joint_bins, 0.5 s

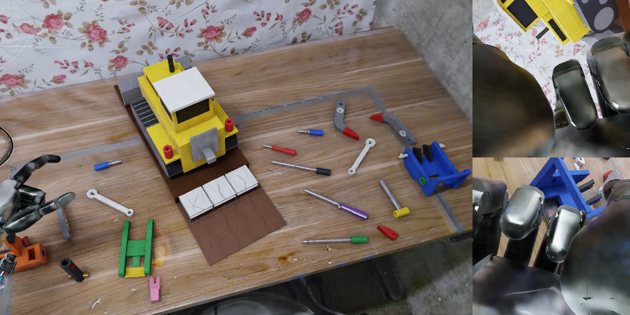R joints -110 -56 47 -80 95 -51 16, 349 -592 121, 97 25 0, -1 4 100, 28, tips 52 -135 242, 52 -175 243, 48 -134 149, 70 -130 139, 78 -143 115. L joints 66 58 8 -83 -38 -27 -22, 533 295 227, 21 -97 -11, 95 23 -21, 95, tips -39 106 242, -43 216 242, -7 148 143, 14 148 139, 24 161 123. Camera 64 92 893, 54 -16 -83, -29 -96 0

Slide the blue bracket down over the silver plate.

145 117 108 150 124 129 141 81 128 128 128 128 128 128 128 128 128 128 128 128 128 128 128 128 128 128 128 128 128 128 255 128 128 128 128 128 128 128 128 128 128 128 128 128 128 128
